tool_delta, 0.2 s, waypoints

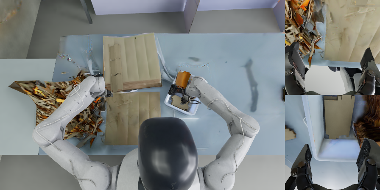R 271 1180 397, -10 99 4, 39 0 92, 86. L -260 1101 386, -2 100 9, 99 1 12, 100. Camera 1338, -1 94 34, 100 1 0

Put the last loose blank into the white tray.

R501496480499500501499 L500501500500499500499
